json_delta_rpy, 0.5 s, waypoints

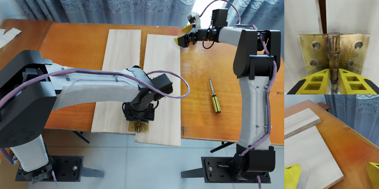R 611 -185 40, 41 84 -37, 85 -50 -19, 94. L 173 13 30, -1 2 -100, -8 -100 -2, 12. Camera -32 -1 620, 46 1 -89, 1 -100 0

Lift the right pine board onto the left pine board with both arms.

{"right": {"position": {"x": 0.4, "y": -0.4, "z": 1.0}, "rotation": {"roll": -0.2, "pitch": 0.4, "yaw": -0.5}}, "left": {"position": {"x": -0.9, "y": -3.6, "z": 1.1}, "rotation": {"roll": -1.4, "pitch": -0.3, "yaw": -0.4}, "grip": 0.08}}
